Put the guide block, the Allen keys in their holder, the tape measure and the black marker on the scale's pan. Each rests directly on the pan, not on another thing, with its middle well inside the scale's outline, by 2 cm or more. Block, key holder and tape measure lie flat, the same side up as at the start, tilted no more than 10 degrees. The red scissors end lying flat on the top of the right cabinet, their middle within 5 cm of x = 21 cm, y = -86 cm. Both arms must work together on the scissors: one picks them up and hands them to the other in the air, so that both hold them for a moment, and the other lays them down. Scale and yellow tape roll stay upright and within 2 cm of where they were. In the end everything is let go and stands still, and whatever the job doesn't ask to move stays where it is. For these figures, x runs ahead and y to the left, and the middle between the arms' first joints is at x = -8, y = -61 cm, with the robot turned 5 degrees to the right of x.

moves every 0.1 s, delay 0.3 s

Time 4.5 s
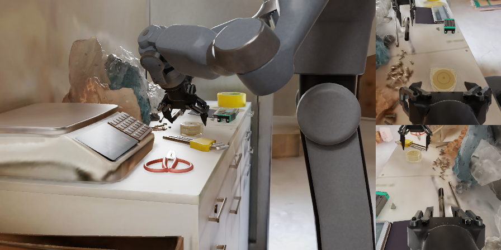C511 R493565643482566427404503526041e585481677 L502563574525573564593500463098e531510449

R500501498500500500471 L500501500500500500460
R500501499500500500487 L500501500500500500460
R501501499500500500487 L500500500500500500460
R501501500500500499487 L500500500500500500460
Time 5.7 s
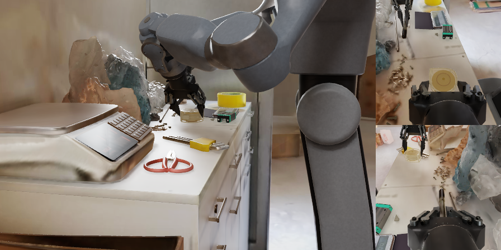C511 R492553638482566427404504527014e588477679 L502553572526573563593499463065e529508448

hold
hold
hold
hold
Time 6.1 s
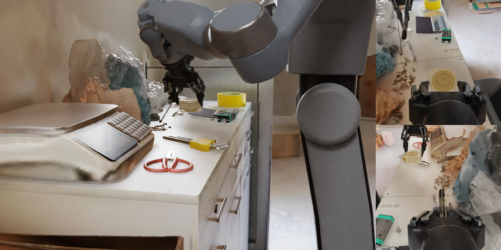C511 R492547635482565427403502526014e589474680 L502547570526573564593500463065e528504445

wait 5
R500494488500501500490 L496498490500498500490
R499487476500503500490 L492495481500497500490
R500481468499503501490 L491495476500496500490
R500480467499502501490 L493495476500496499490
R500481467499502501490 L493496476500495499490e510484479
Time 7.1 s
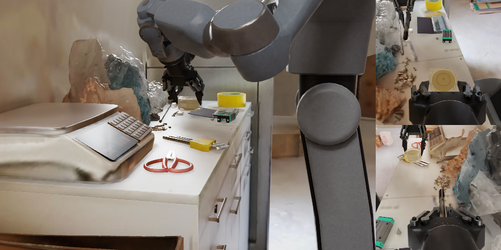C511 R491546633481566427404503528014e590474680 L500546568524573564593500464065e529503443

R499481466499503501490 L492496476500495500490e509482479
R499483467499503501490 L492497475499496500490
R498483466499503501490 L491495476500496500490
R496484466499503501490 L490495476500496500490
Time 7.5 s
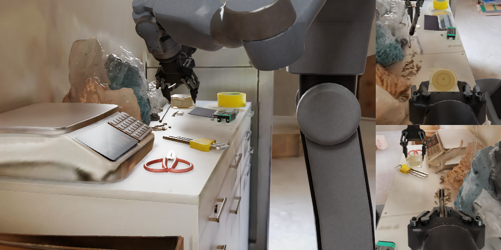C511 R491539620477565428406503533014e593471681 L496543558520572566596500471065e533498435

R496485466499502501490 L491496476500496500490
R494486465499502501490 L490496477500495499490
R492485465499503501490 L490497477500495499490
R491486465499503501490e491515495 L488496477500495500490
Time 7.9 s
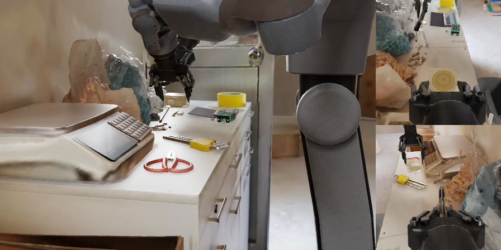C511 R489534608472565429408503538014e594471681 L492541548516573567597500476065e537492428

R491488465499503501490e489516494 L487497476499495500490
R491490465499503501490 L486497476499495500490e507482488
R491491466499503501490 L486497476500495499490e507482489
R488491465499503501490 L485497476500495500490
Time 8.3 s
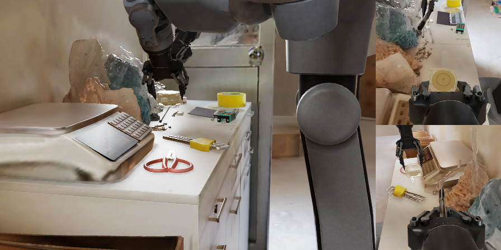C511 R485529595468564430410502543014e590475680 L488539539512573568599500483065e542486423

R487492466499503501490 L485496477500495500490
R486492466499503501490 L485497477500495499490
R486493467499503501490 L484498477500495499490
R485495467499503501490e474505490 L484498476499495500490
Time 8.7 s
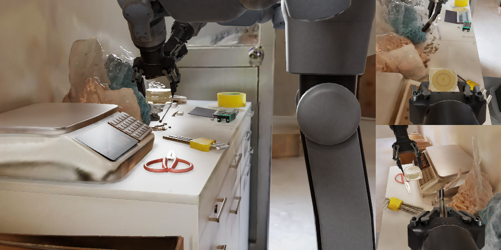C511 R480527582464564432413502548014e584481677 L482536530507572569599500489065e545480419

R484496468499503501490e473502490 L484497477499496500490
R484499469500503501490 L483496478500496499490
R483499469499503500490 L482497478500495499490
R483500470499503500490e469491491 L480496478500494500490
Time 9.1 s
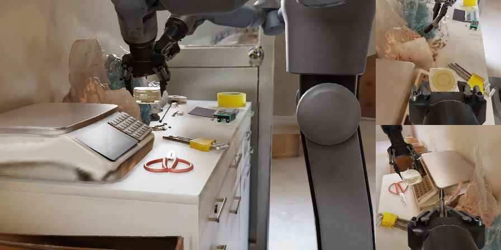C511 R474525569460562433415502553014e574485673 L476534521502573569600501496065e547476416

R481500472500503501490 L481496479500495500490
R482501471500503501490 L481496479500495500490
R483501470500504500490e470494485 L480496479500495500490
R483501470500504500490e470493484 L479495479500495500490
